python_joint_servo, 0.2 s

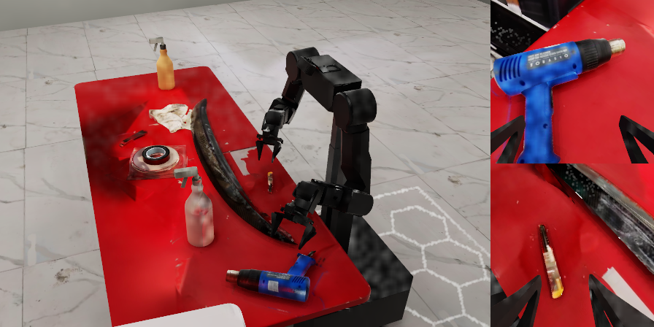R joints 3 31 43 -138 -20 -4 72, 219 -58 89, 40 51 -76, 79 -62 1, 52. L joints -1 -10 23 120 2 16 -76, 347 429 112, 61 43 -67, 59 -81 1, 99. Camera 875 1481 1208, -29 -77 -56, -94 35 0
right.servo_j([0.051, 0.536, 0.742, -2.402, -0.342, -0.062, 1.253])
right.gripper.move(0.052)
left.servo_j([-0.013, -0.177, 0.407, 2.091, 0.027, 0.284, -1.329])
left.gripper.move(0.099)

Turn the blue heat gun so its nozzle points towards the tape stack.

right.servo_j([0.186, 0.613, 0.638, -2.481, -0.303, -0.156, 1.129])
left.servo_j([0.011, -0.228, 0.486, 2.013, 0.035, 0.309, -1.409])
